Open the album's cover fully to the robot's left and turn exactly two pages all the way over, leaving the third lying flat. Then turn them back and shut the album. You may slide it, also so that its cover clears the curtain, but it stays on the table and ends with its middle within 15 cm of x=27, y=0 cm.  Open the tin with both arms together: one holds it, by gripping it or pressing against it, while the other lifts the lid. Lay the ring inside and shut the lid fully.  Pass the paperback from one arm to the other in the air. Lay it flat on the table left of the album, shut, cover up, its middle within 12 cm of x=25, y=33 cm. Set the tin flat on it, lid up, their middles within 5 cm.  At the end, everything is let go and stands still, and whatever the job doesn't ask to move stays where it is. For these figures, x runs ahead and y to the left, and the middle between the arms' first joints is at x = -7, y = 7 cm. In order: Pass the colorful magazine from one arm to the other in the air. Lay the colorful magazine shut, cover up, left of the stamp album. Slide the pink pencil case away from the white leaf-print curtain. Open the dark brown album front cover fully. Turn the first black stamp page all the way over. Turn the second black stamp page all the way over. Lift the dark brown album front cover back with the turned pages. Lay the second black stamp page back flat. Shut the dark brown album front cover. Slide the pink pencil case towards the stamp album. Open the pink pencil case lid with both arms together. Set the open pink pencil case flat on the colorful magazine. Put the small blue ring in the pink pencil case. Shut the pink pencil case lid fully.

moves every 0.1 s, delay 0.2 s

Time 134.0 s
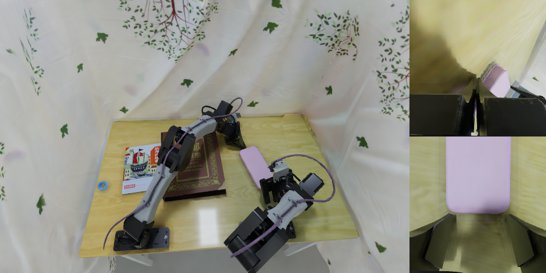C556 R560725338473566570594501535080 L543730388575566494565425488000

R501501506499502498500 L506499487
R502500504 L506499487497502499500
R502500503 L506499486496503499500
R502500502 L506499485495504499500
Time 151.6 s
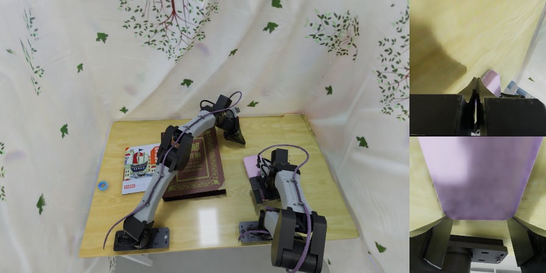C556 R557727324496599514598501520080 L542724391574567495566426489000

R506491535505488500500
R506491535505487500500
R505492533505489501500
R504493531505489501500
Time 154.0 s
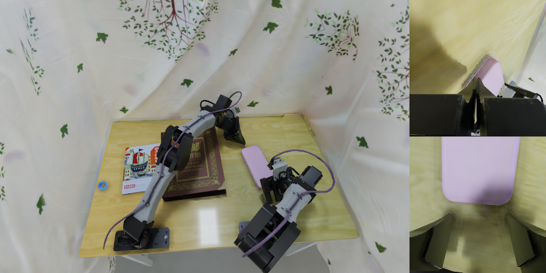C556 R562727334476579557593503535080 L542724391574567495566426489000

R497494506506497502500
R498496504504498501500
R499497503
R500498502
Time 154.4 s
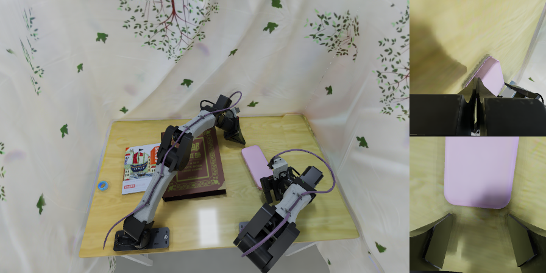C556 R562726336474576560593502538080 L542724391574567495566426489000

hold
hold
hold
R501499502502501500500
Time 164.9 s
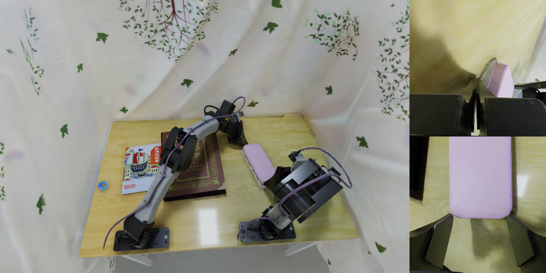C556 R562721342447557563583550525080 L546730390576565496564425483000

R496495498497501510500 L502499491497502500500
R495496498497501508500 L502498490497502500500
R494497497498501506500 L502499490497502500500
R493498497497501506500 L502499490497502500500
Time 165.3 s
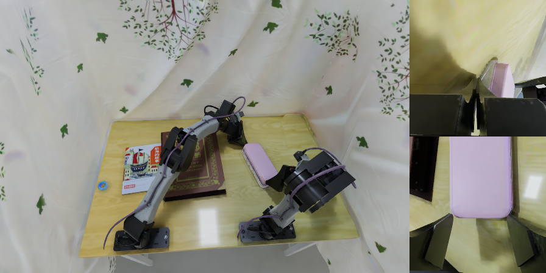C556 R563720342442553562578558524080 L546730390576565496564425483000

R493498497497501506500 L502499490497502500500
R493498497497501506500 L502499490497502500500
R493498497497501506500 L502499490497502500500
R493498497497501506500 L502499490497502500500
R493498497497501506500 L502499490497502500500
R493498497497501506500 L502499490497502500500
R493498497497501506500 L502499490497502500500
R493498497497501506500 L502499490497502500500
R493498497497501506500 L502499490497502500500
R491497496497501507500 L502499490497502500500
R490496496497500508500 L502499490497502500500
R490494496496501513500 L502499490497502500500
R490492495494501517500 L502499490497502500500
R490490495493501522500 L502499490497502500500
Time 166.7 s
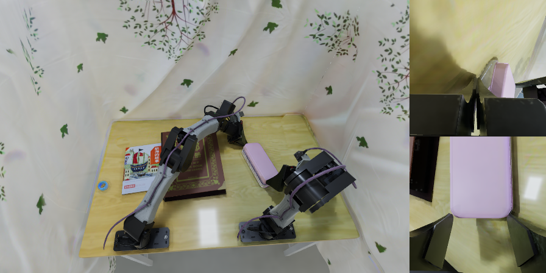C556 R564720342442552562578558525080 L546730390576565496564425483000

R490489495492502524500 L502499490497502500500
R490489495492502525500 L502499490497502500500
R490488495491502526500 L502499490497503500500
R491488495490502527500 L502499489497503500500
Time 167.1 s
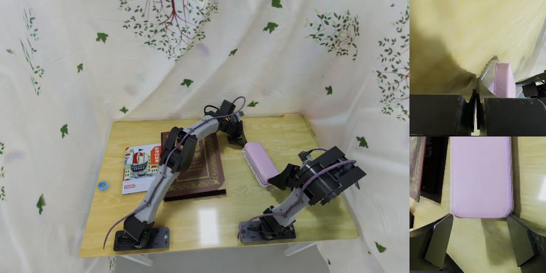C556 R565719343436545562569569522080 L546730390575566496564425483000

R491487496490502527500 L502499489497503500500
R492488496490502527500 L502499489497503500500
R492489496490502526500 L503498489496503500500
R492492495490501523500 L503499489496503499500
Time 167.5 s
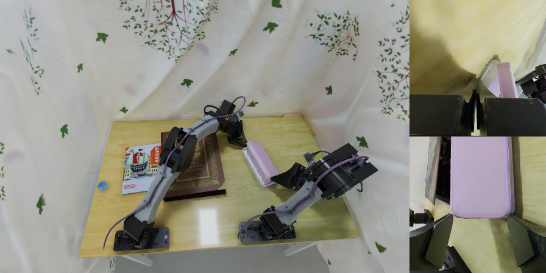C556 R566718344430534562555581518080 L546730390575566497564426483000

R491494494491500520500 L503499488496503499500
R490495493492499515500 L503499488496503499500
R489495493493498512500 L503499488496503499500
R488496492494497510500 L503499487496503499500
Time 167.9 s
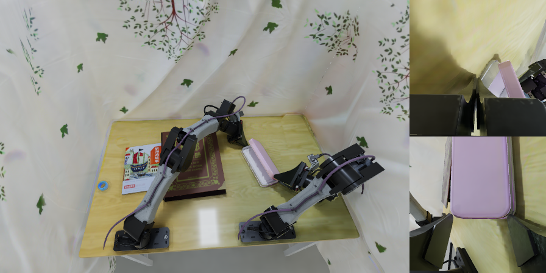C556 R568717345427525564543590513081 L546730391575566497565426483000

R488496492494497509500 L503499487496503499500
R488496492494497509500 L503499487496503499500
R488496492494497509500 L504499487496503499500
R488496492493497509500 L503499487495503499500
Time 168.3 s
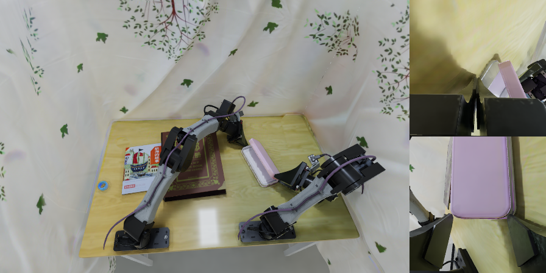C556 R568717345427524564541590513081 L546730391575566497565426483000

R488496491493497509500 L504499487496503499500
R488496491493497509500 L504499487496503499500
R488496492493497509500 L504499487496503499500
R488496491493497509500 L504499487496503499500
R488496491493497509500 L504499487496503499500
R488496491493497509500 L503499487496503499500
R488496492493497509500 L503499487495503499500
R488495492493497510500 L503499487495503499500
R489495492493497510500 L504499487496503499500
R489494493493497510500 L504499487496503499500
R491493494493497510500 L504499487495503499500
R492492495493497510500 L504499487495503499500
R492492495493497510500 L504499487496503499500
R491493494492497510500 L504499487496503499500
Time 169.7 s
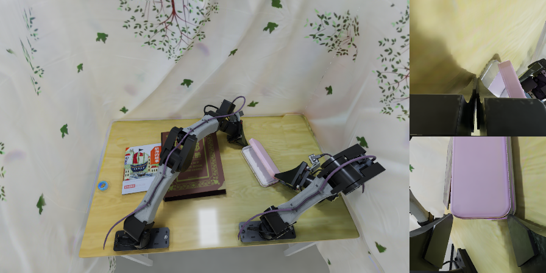C556 R569717345428524565542590514081 L546730391575566497565426483000

R490494493492496510500 L504499487495503499500
R489494493491496510500 L504499487496503499500
R488495492491496511500 L504499487496503499500
R486496490491495511500 L503499487495503499500
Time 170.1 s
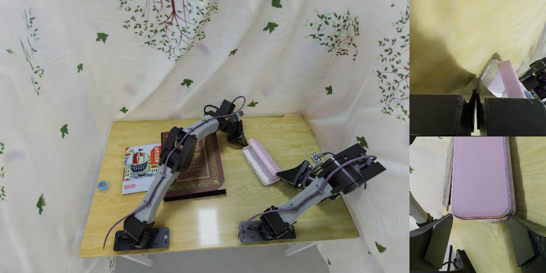C556 R570716347428524566543589515081 L546730391575566497565426483000

R485496490491495511500 L504499487495503499500
R485496489491495511500 L504499487496503499500
R485496489491495511500 L504499487495503499500
R485496489491495511500 L504499487495503499500
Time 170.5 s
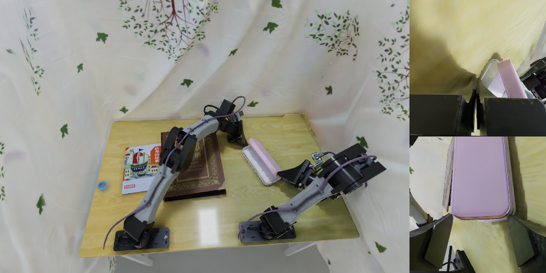C556 R571716347429523566543589515081 L546730391575566497565426483000

R485496489490495511500 L504499487495503499500
R485496489490495511500 L504499487496503499500
R485496489490495511500 L503499487495503499500
R485496489491495511500 L504499487495503499500
R485496489491495510500 L504499487496503499500
R485496489490495511500 L504499487496503499500
R485496489490495511500 L504499487495503499500
R485496489490495511500 L503499487495503499500
R485496489489495511500 L504499487495503499500
R485496489488494512500 L503499487495503499500
R484496489487494513500 L503499488495503499500
R484497489485493514500 L503499488495503499500
R483498489483492515500 L503500488495503499500
R483499489482492516500 L503500489495503499500
R483501488482491515500 L503500489495504499500
R483502487483491514500 L503500488495504499500
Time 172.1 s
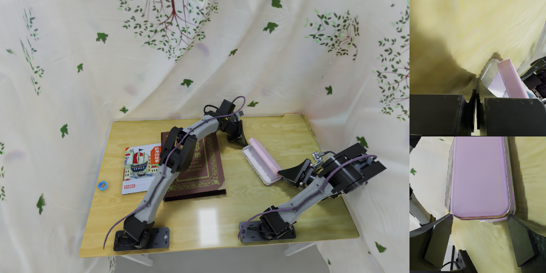C556 R571715348428523565540591513081 L546730391575566498565426483000

R483502487484491513500 L504500488495504498500
R483501486486491512500 L505500486494504498500
R483501485486491511500 L505500486494504498500
R483501485487491510500 L505500486494504498500
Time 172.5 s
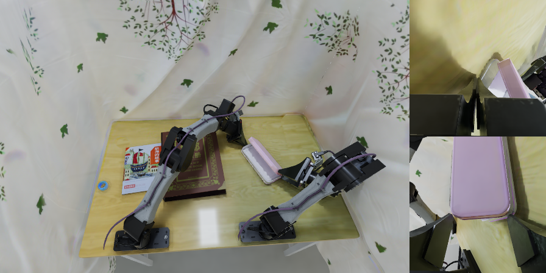C556 R572715349426522564536593510081 L545730392574567499566427482000

R483501485487491510500 L505500486494504498500
R483501485487491510500 L505500486494504498500
R483501485487491510500 L505500486494504497500
R483501484487491510500 L505500486494504497500
R483501484487491509500 L505500486494504498500
R483501484487491510500 L505500486494504498500
R483501484487491509500 L505500486494504497500
R483501484487491509500 L505500486494504497500
R483501484487491509500 L505500486494504498500
R483501484487491509500 L505500486494504498500
R500500500500500500500 L500500500500500500500
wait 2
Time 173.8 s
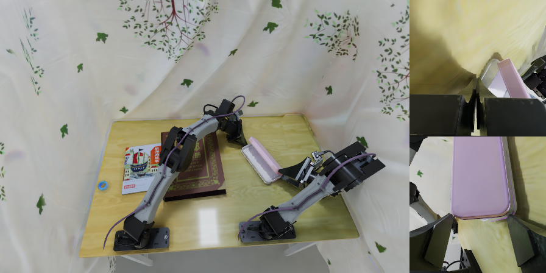C556 R572715349426522564535593509081 L545730392574567499566427482000

R495501495497498502500
R492501492495496502500 L501500498
R489500489493494504500 L501500498
R488499487493494505500 L501500498
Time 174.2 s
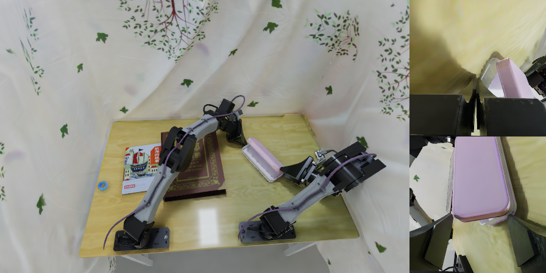C556 R574716352430521568539591512081 L545730392574568500566427482000

R488498487493494505500 L501500498
R488498488493494505500 L501500498
R489499488493494504500 L501500498
R491499490494495503500 L501500498
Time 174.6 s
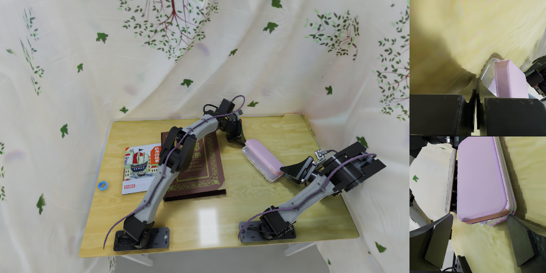C556 R574716352430521568539591512080 L545730392574568500566427482000

R494499493496497502500 L501500498
R498499497 L501500498
L501500498
R502500500 L501500498
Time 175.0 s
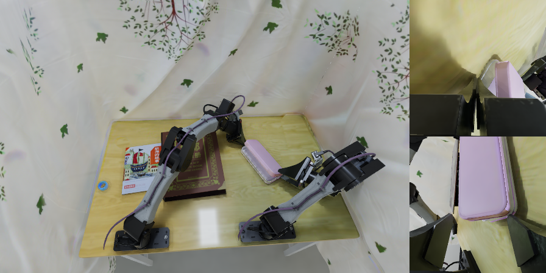C556 R571715349426522564535593509080 L545730392574568500566427482000

R502501500 L501500498
R502501501 L501500498
R502501501 L503499503501499499500
R502501501 L504497507503497498500
R502501501 L505496508506492498500
R502501501 L506495509508488498500
R502501501 L506495508510484499500
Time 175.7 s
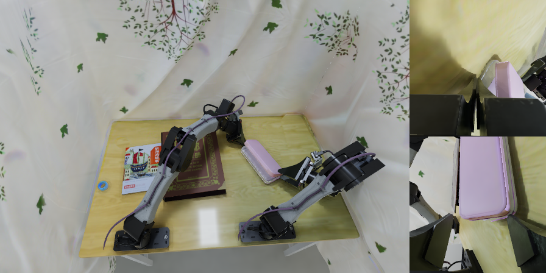C556 R571715349426522563534594508080 L545730392574567500566427483000

R502501501 L506494508511482500500
R502501501 L504495507510481500500
R502501501 L503495505510480501500
R502500502 L502496505509480501500
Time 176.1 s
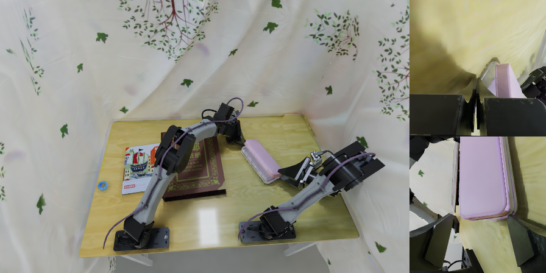C556 R571715349425522563534594508080 L544729392572567515569429487000

R502500502 L500496505508479501500
R502500502 L499497504507479502500
R501499502 L498497504507479502500
R500498502 L496498504507479503500
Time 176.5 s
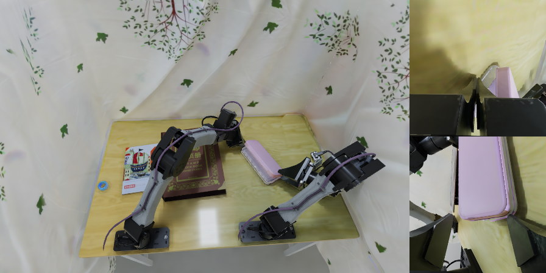C556 R571716348426523563536593509080 L544729392566567533573432494000

R500497502 L495498503506480504500
R500497502 L494498502506480505500
R499497502 L494499501505480506500
R499497502 L494499499505482505500
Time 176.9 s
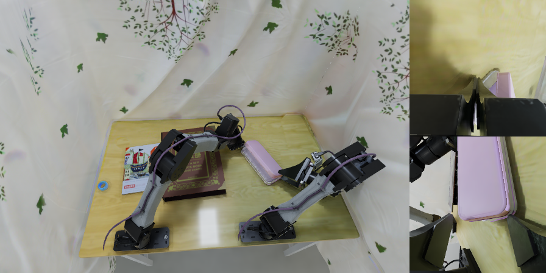C556 R572716348426523563537593509080 L543729393555567549576435503000

R500497502 L495498498504483505500
R499497502 L498498495503487503500
R499497502 L500498494501491502500
R499497501 L501498493500495500500
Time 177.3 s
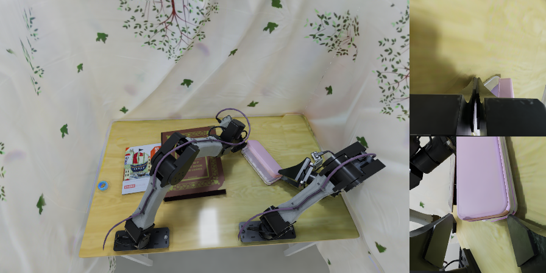C556 R572716348426523563537593509080 L541729394540567563579440512000

R499498501 L503498492
R499498501 L503498491497500498500
R499498501 L504498491497501498500
R499498501 L504499491497502497500
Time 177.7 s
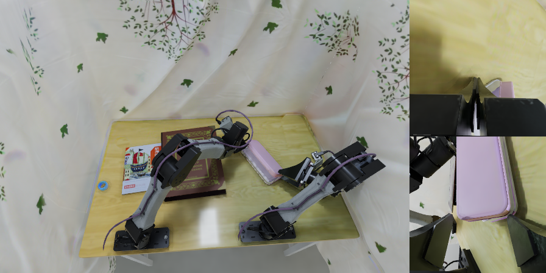C556 R572716349426523564537593509080 L540728394534565568580442516000

R499498500 L504498491497502497500
L504498491497502497500
L504499491497502497500
L504499491497502497500
L505499491497502497500
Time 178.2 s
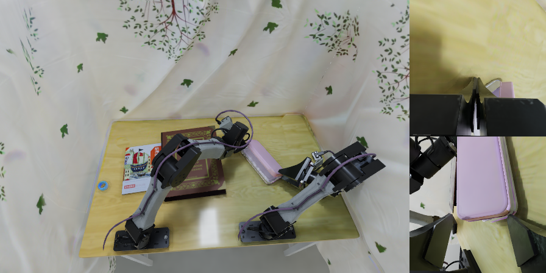C556 R572716349426523564536593509080 L540728394533565568580442516000

L505499491497502497500
L505498491497502497500
L505498491497502497500
R499500499 L505499491497503497500
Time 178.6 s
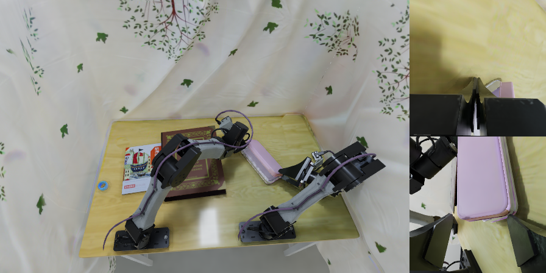C556 R572715349426522564536593509080 L540728394533565568580442517000

R499500497500499500500 L505499491496503497500
R499500493 L504499493496503497500
R499500488500498500500 L503499495496503497500
R500502482498499500500 L501498495496502497500
R501503477496500499500 L500497496496502497500
R503504473492502494500 L499493492496502497500
R507504471489503487500 L497489489496502498500
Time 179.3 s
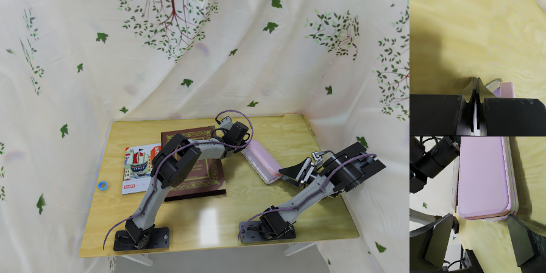C556 R571714348426521564534594509080 L540728394533565568580443517000

R511502471485505477500 L493485486496501498500
R515505472482506469500 L490481486496500499500
R519507473478509464500 L488480490497496500500
R525509475476511462500 L489478494497493500500
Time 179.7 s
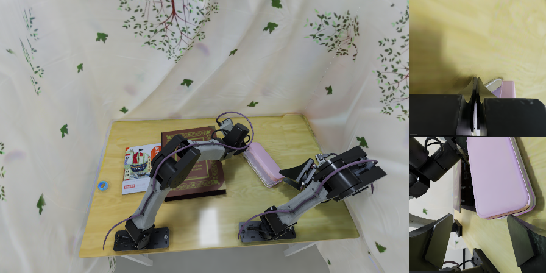C556 R570708343433530568542591501080 L540728390534568565581444517000

R531511476474515462500 L493474495497488501500
R536511477474517461500 L496471496498484502500
R540510478474519460500 L501466496498482504500
R544507479474520458500 L504462499500480503500
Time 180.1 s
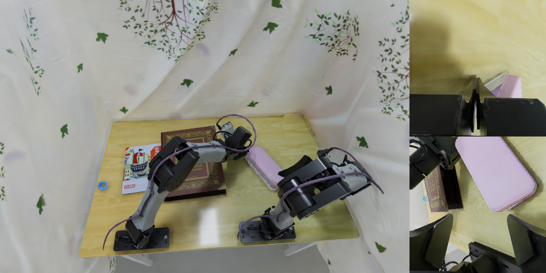C556 R571702338454559566568571484080 L539729382529574561584450522000

R546504481476520457500 L507458505502479502500
R548501483478521456500 L508458511504477501500
R550494485482518460505 L509462515504478500500
R552487486486517463505 L509466516504480500500
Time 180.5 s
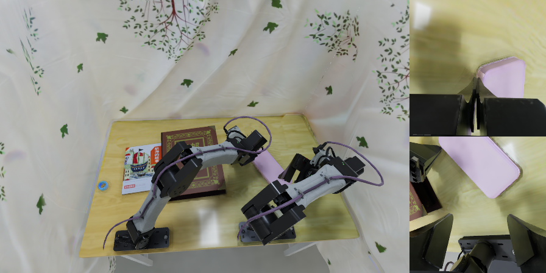C556 R572700333479580557584545468080 L542725373517580557586460531000

R557479489491515469505 L514466520505483498500
R559469492496513473500 L518466523506486497500
R558468495499513477500 L521467528508488494500
R555473495500512480500 L520468530509490493500
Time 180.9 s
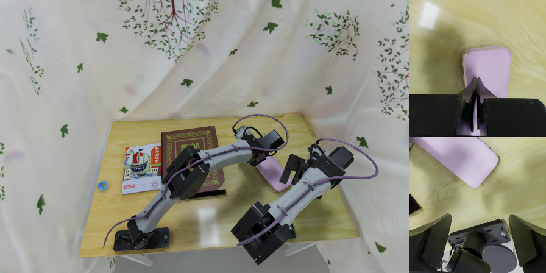C556 R575697328503590544590517459085 L551718369506582557584465541000

R548484496498510483500 L511472529509490492500
R543490497498508484500 L505474527509491491500
R540492499498507484500 L491479516507491494514
R540492499499507484500 L483481507506491496505
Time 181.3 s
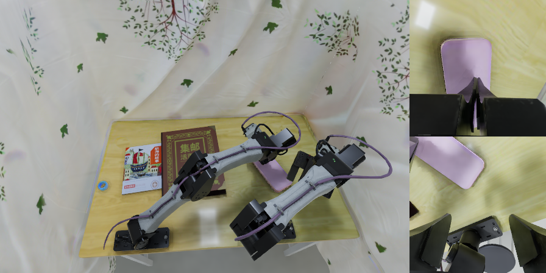C556 R579691327510589544588513454086 L558715370506581558583464542000

R540492499499507484500 L476481497504492501512
R541492500499507484500 L477468495504493501506
R500500500500500500500 L500500500500500500508
R500500500500500500500 L500500500500500500500
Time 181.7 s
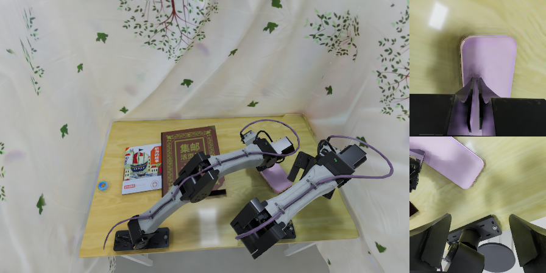C556 R580691326510590543587512453086 L554722364499583555586472544008

L506498509502499497500
R504499502 L504498512502498497500
R507499504502500496500 L503498514502498496500
R508498506503500496500 L502498516501497496500
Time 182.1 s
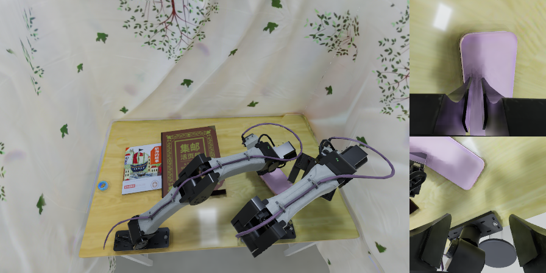C556 R579691325508591540587513452086 L553722360497584555587475542012

R509498506503500495500 L502498516501497496500
R509498506503500495500 L502498516501497496500
R508498505503500496500 L502498516501498496500
R508498505503500496500 L500497517498501495500
R507499504502500497500 L496495522495504493500
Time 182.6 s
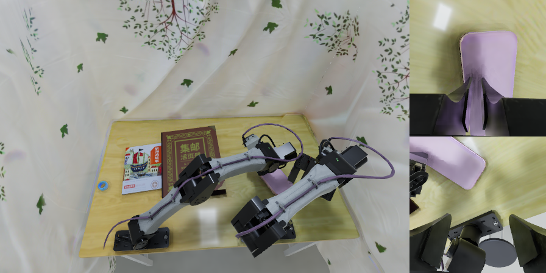C556 R579691325508591540587513452086 L553722359498584555587475542012

R505499503502500497500 L491492527492508492500
R503500502 L485488530490512490500
L480481531490517487500
L477473530492521485500
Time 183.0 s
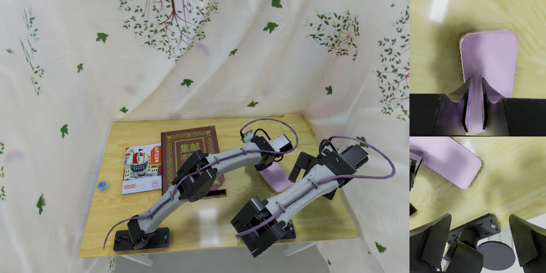C556 R581691326511590542587512452086 L553722364505587548588473540012

R499502500 L477464530496525482500
R498502499 L479454530501528478500
R498502499 L485442529506530474500
R499502499 L489431528512530471500
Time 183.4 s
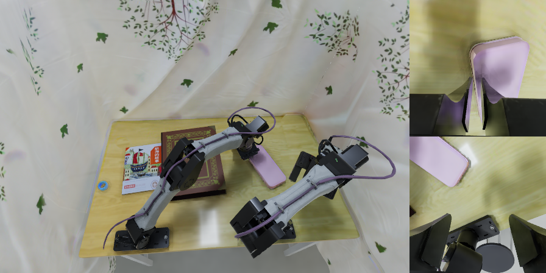C556 R581690326512590543587511452086 L542724373518593531591472531012

R498502499 L494424526517528470500
R498502499 L496425522520526472500
R498502499 L499431518520522476500
L503440514518517481500
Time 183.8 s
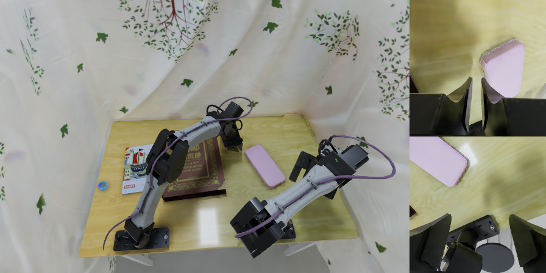C556 R581690326512590543587511452086 L533718380541589521589456512012

L507449510516511485500
L509455507514507488500
L508457506512504490500
L507456508512502490500
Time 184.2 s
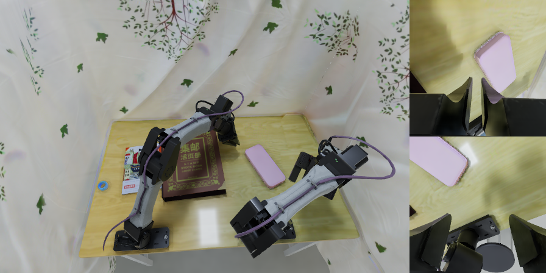C556 R581691326512590543587511452086 L531712383554582519584446498012

L507456509512501490500
L507456509512501491500
L506458510511501492500
L505466509509500493500
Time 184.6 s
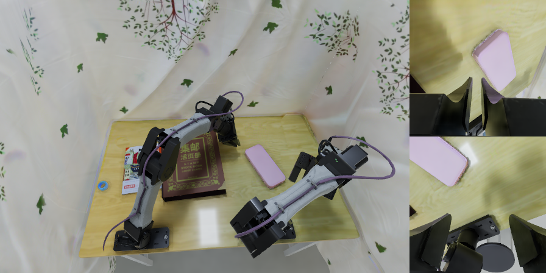C556 R581691326512590543587511452086 L532711382556580519582444495012

L503479506506500496500
L501491504503499498500
L499499502
L499502501
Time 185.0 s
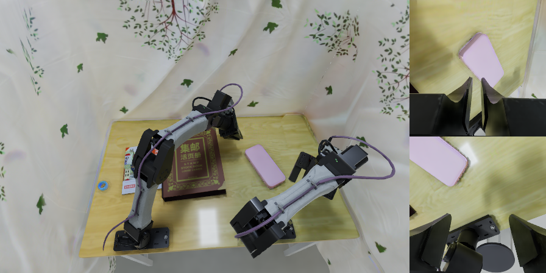C556 R581691326512590543587511452086 L534701384562574525578439489013

L499502500
L499502500
L499503500
L499502500
L499503500
L499502500
L499502500
L499502500
R500503500499498500500 L499502500
R501510502497492499500 L499502500
R503520503494483498500 L499502500
R504531506491473496500 L499502500
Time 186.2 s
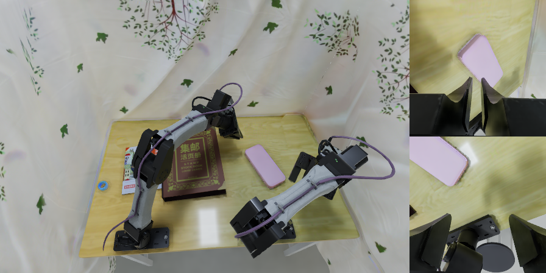C556 R581691326511590542587511453086 L534701385562574526578438488013

R508540508489465493500 L499502500
R509546509489458490500 L499502500
R511548508490455488500 L500502500
R511545507491453487500 L500502499
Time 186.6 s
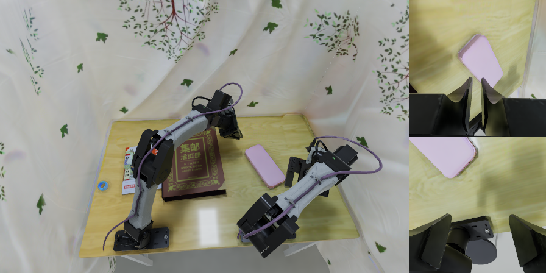C556 R578701327498593536597511477086 L534701385562574526578438488013

R510542506492454487500 L500502499
R509538505493457488500 L500502499
R509530504495464490500
R510520503497474491500
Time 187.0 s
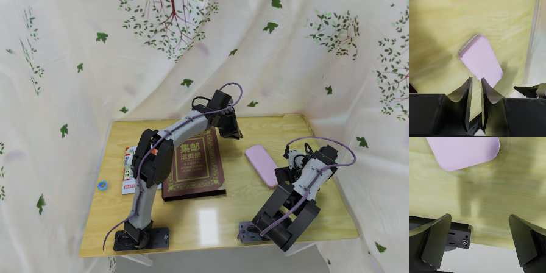C556 R576716327488597523597506522086 L533701385562574526578439489013

R511511503499485493500
R510505502499492494500
R509503501498496495500
R507503500498497496500
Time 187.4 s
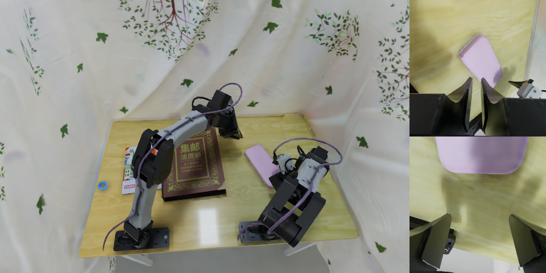C556 R576722328488597519589503545086 L533701385562574526578439489013

R506503499498498497500
R506503499497498497500
R505503499497499498500
R503502499
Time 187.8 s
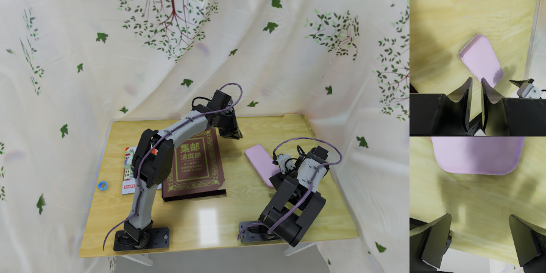C556 R577722328489598519588501547086 L533701385562574526578439489013

R502500500
R501499501
R501499501
hold
